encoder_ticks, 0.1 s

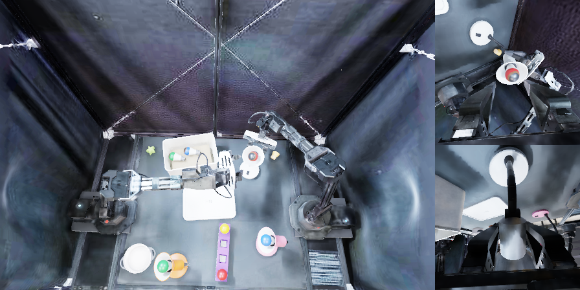R joints -57 16 -2 29 96 54, 243 -181 169, -53 21 -82, -39 -92 2, 36. L joints 5 21 -22 37 59 173, 160 -103 278, 55 -49 -67, 82 18 54, 52. Camera -219 6 1230, 44 -1 -90, 2 -100 3
1396,2234,2025,2376,3144,2668,36,2106,2282,1798,2466,2716,4016,52

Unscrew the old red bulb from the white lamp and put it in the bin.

1375,2189,2083,2421,3077,2749,0,2107,2283,1798,2465,2713,4014,52
